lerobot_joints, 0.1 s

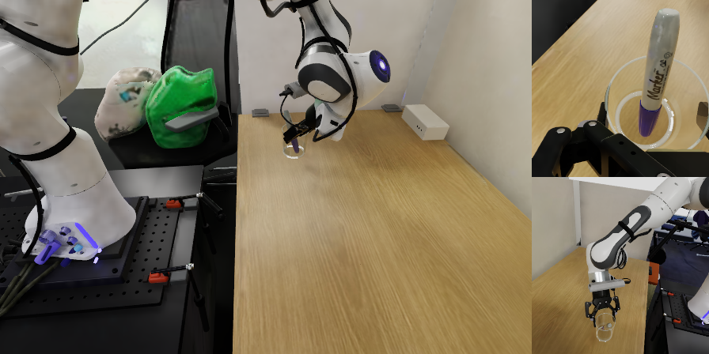R joints -1 34 17 -113 35 125 44, 492 268 90, -35 55 -76, 84 55 1, 81. Camera 338 -456 529, 7 77 -63, 100 -9 -1
{"j1.pos": -1.1, "j2.pos": 33.5, "j3.pos": 17.1, "j4.pos": -113.2, "j5.pos": 35.4, "j6.pos": 125.3, "j7.pos": 43.7, "grip.pos": 93}

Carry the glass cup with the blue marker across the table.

{"j1.pos": 0.2, "j2.pos": 36.6, "j3.pos": 17.0, "j4.pos": -111.9, "j5.pos": 35.7, "j6.pos": 128.4, "j7.pos": 44.7, "grip.pos": 47}
